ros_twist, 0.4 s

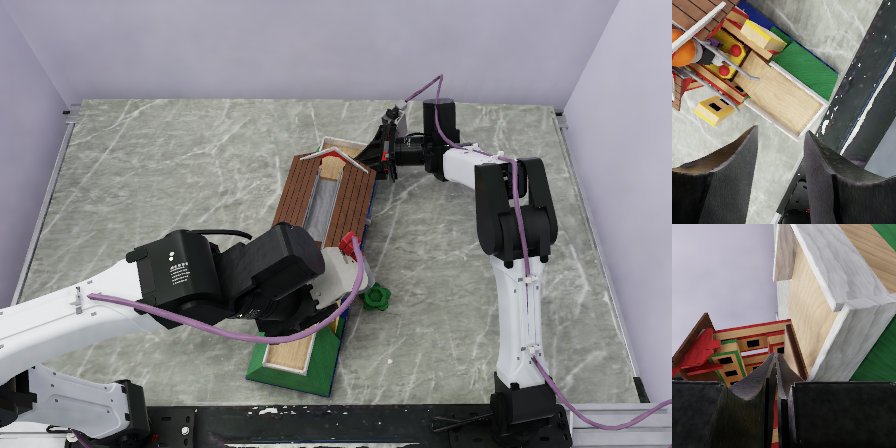R 476 -57 107, 14 96 -23, -4 -23 -97, 0. L 110 32 263, 30 -50 -81, -93 -35 -13, 33. Camera -189 9 974, 52 -4 -85, -2 -100 3

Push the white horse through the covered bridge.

right_twist: {linear: {x: 0.000, y: -0.005, z: -0.002}, angular: {x: 0.00, y: 0.01, z: -0.01}}
right_gripper: {position: 0.000}
left_twist: {linear: {x: 0.023, y: -0.039, z: 0.008}, angular: {x: -0.17, y: -0.15, z: 0.66}}
left_gripper: {position: 0.034}
